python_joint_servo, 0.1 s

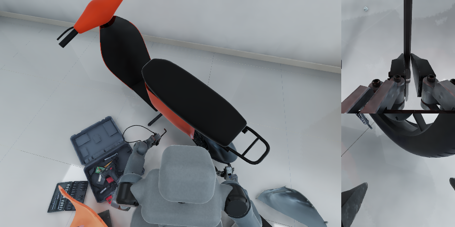R joints -104 57 30 91 24 6 -10, 306 -343 96, 79 19 -59, 24 -97 1, 101. L joints 66 -73 -23 -83 20 16 36, 510 162 108, 61 -39 -69, -69 -69 -22, 9. Camera -94 38 1515, 52 3 -86, 6 -100 0
right.servo_j([-1.808, 0.986, 0.531, 1.589, 0.421, 0.110, -0.176])
right.gripper.move(0.101)
left.servo_j([1.145, -1.266, -0.407, -1.448, 0.352, 0.286, 0.629])
left.gripper.move(0.009)

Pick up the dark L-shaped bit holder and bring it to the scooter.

left.servo_j([1.154, -1.320, -0.480, -1.378, 0.266, 0.209, 0.586])
left.gripper.move(0.000)
